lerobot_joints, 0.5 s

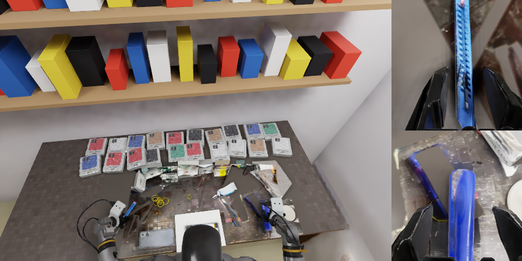R joints 5 -65 -29 -15 76 72 -5, 259 -317 71, 60 0 -80, -1 -100 -1, 59. L joints 4 73 15 24 -25 27 -63, 235 385 15, 52 -24 -82, -41 -91 1, 32. Camera -84 19 1079, 64 2 -77, 3 -100 0
{"right_j1.pos": 5.1, "right_j2.pos": -64.8, "right_j3.pos": -28.7, "right_j4.pos": -15.2, "right_j5.pos": 76.5, "right_j6.pos": 71.6, "right_j7.pos": -5.1, "right_grip.pos": 72, "left_j1.pos": 4.2, "left_j2.pos": 73.3, "left_j3.pos": 14.6, "left_j4.pos": 24.0, "left_j5.pos": -25.4, "left_j6.pos": 27.0, "left_j7.pos": -62.7, "left_grip.pos": 39}

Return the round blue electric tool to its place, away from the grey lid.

{"right_j1.pos": 6.4, "right_j2.pos": -59.3, "right_j3.pos": -19.6, "right_j4.pos": -13.4, "right_j5.pos": 66.1, "right_j6.pos": 61.8, "right_j7.pos": -1.6, "right_grip.pos": 74, "left_j1.pos": 5.9, "left_j2.pos": 78.3, "left_j3.pos": 17.4, "left_j4.pos": 13.3, "left_j5.pos": -28.1, "left_j6.pos": 34.9, "left_j7.pos": -63.9, "left_grip.pos": 40}
